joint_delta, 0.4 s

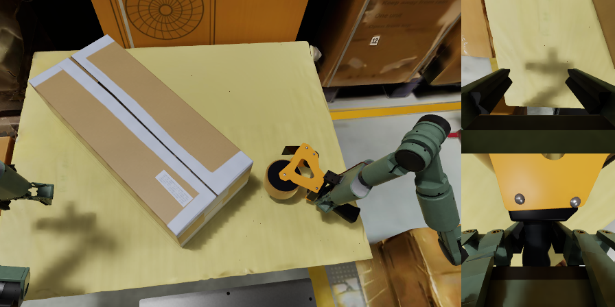R joints 126 -74 -96 -107 40 124 -4, 386 -275 53, 12 12 -99, 71 -71 0, 34. L joints 49 81 -89 -109 -31 143 -37, 415 459 125, 3 1 -100, 3 -100 -1, 75. Camera 148 67 860, 43 -11 -89, -12 -99 7

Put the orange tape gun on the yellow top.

R486502493506494479495467
